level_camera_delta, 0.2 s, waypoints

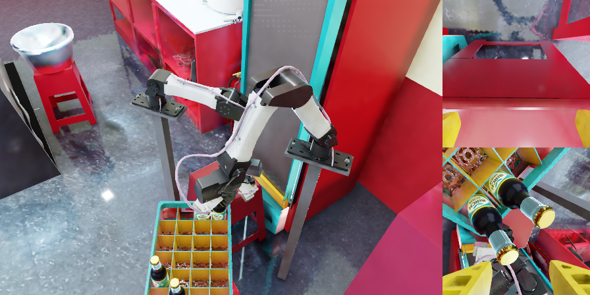R -21 892 662, -28 86 42, -72 -48 51, 44. L 77 1211 893, 7 99 -11, -81 -1 -58, 90. Camera 817, 0 72 70, 100 0 0

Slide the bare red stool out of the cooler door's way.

R491481505501504509501 L512504493493504496501
